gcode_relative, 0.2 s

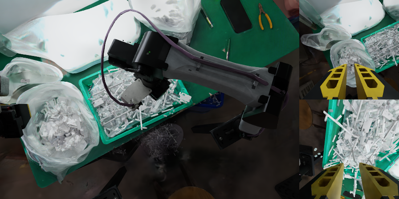R 268 -70 154, -7 4 -100, 95 30 -6, 34. L 354 257 279, 42 -22 -88, -45 -90 1, 16. Camera 152 0 749, 15 -8 -99, -48 -88 0

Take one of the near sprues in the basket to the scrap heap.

T1 G91 G1 X5.8 Y1.1 Z-0.2 A0.0 B0.0 C0.0 S34.2
T2 G91 G1 X0.0 Y0.0 Z0.0 A0.0 B0.0 C0.0 S15.8
